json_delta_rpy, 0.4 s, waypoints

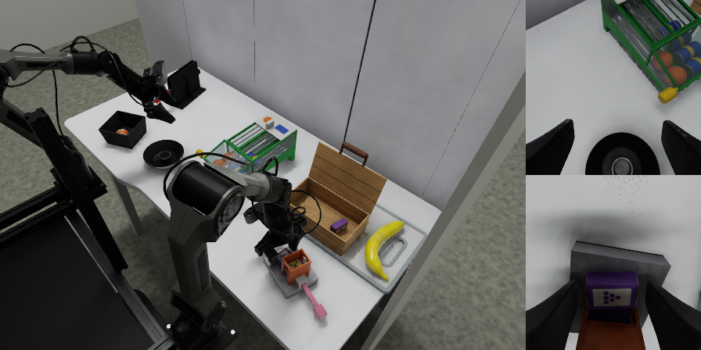R 249 -294 48, -1 -11 -99, 100 -10 1, 59. L 293 212 191, 52 -38 -77, -59 -81 0, 80. Camera -122 -603 836, 48 49 -73, 72 -70 0

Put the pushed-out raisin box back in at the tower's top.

{"right": {"position": {"x": -2.3, "y": -4.0, "z": -2.4}, "rotation": {"roll": -0.5, "pitch": 0.1, "yaw": -0.1}, "grip": 0.58}, "left": {"position": {"x": -0.1, "y": -0.1, "z": -0.1}, "rotation": {"roll": 0.0, "pitch": 0.1, "yaw": 0.0}}}
